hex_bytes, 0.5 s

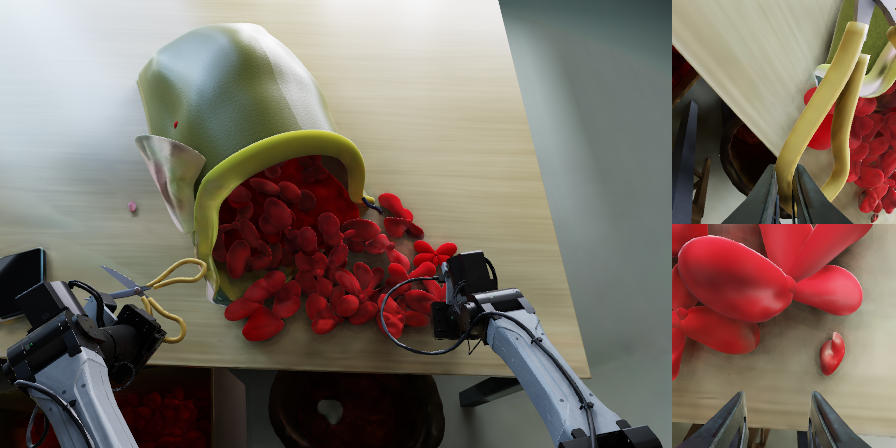R 226 833 231, -5 98 19, 100 5 2, 35. L -298 721 176, 17 92 35, 53 -38 76, 11. Camera 916, 1 88 48, 100 -1 0

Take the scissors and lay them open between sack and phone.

7FC8FB8CC75B7FBA31A60A896727A47FF7FF7F1FFF
